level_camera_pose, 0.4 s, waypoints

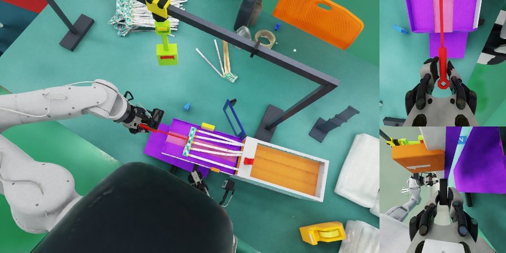R 17 868 26, -40 1 92, 0 100 -1, 19. L -166 833 201, 40 91 -13, -30 0 -95, 18. Camera 982, 0 97 24, 100 0 0
R504717256460501592500600499019 L458708300540591487470500405018

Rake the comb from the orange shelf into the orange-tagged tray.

R504717256461501592500600499000 L453709302540591487470500405000
